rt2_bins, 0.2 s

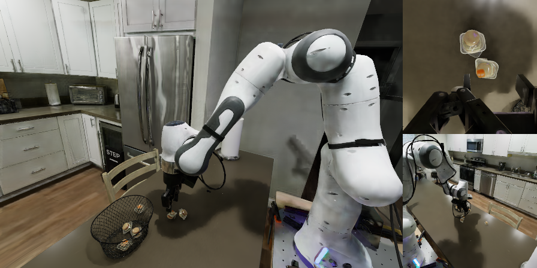R 529 123 74, 0 1 -100, -18 98 1, 59. Camera 226 562 575, 39 -86 -34, -90 -44 8

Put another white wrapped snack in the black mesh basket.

0 128 127 110 128 129 124 87
